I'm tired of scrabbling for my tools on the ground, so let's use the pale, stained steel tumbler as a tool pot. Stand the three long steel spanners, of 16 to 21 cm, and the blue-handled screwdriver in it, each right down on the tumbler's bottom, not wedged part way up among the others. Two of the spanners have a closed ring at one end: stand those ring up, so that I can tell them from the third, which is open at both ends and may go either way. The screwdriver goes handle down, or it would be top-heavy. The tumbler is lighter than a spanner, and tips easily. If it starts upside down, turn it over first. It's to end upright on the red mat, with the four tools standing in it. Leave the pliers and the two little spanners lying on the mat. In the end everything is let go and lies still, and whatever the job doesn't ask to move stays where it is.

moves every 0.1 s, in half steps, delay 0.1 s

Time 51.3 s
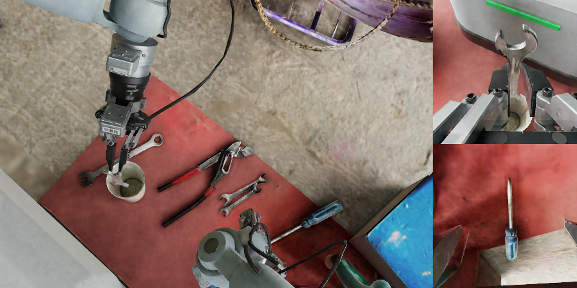C577 R533824272533593517454500589101e556696208 L458776296480559422403498524013e398687372

L494574500e529524491
L493576501
L494562500
L494562500
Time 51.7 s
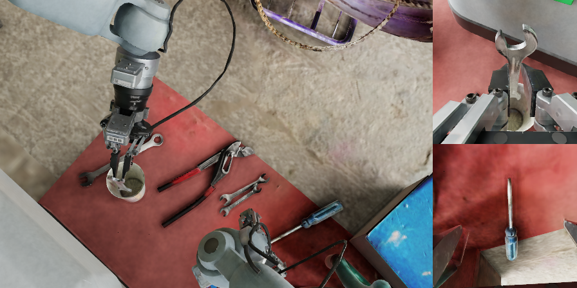C577 R533824272533593517454500589101e556696208 L457789296480559422403498524013e402691370

L496568501
L493556498501500502500
L493546498
L499540498503502500500
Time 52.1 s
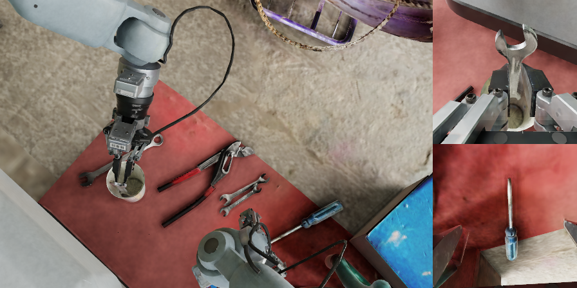C577 R533824272533593517454500589101e556696208 L457800296480559422403497523013e405697368

L496532498
L497526497e498522489
L496526498e495522488
L496522495
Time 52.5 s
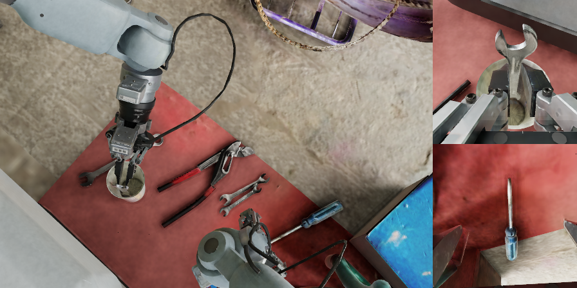C577 R533824272533593517454500589101e556696208 L457806295479560423403497524013e406701366

L499518498502500499500
L499516496504500499500
L499514493506500500500
L498510489504502499500
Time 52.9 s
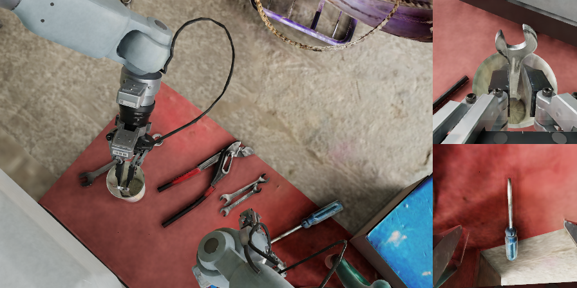C577 R533824272533593517454500589101e556696208 L457810295480562424403497523013e406703365

L495508488504502499500
L494508490
L493504492e490510495
L495502497e489508496
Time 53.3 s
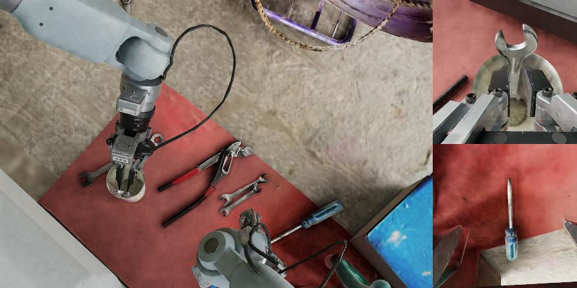C577 R533824272533593517454500589101e556696208 L456811294479564426403497524013e406703365

L499500498
hold
hold
hold
hold
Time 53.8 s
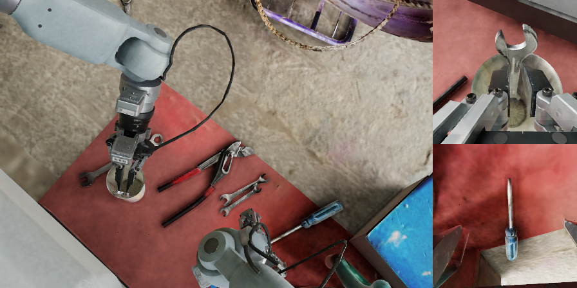C577 R533824272533593517454500589101e556696208 L456811294479564426403496524013e406704364

hold
hold
L500500500502500499514
L500500500502500499510
L502498499500500500506
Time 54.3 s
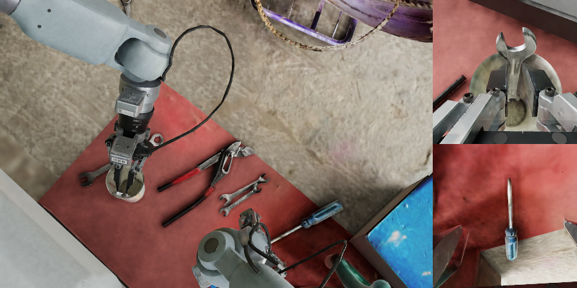C577 R533824272533593517454500589101e556696208 L456811294479564426403497524019e405704364

hold
L510468533
L519436565501498502500
L529438580503488510500
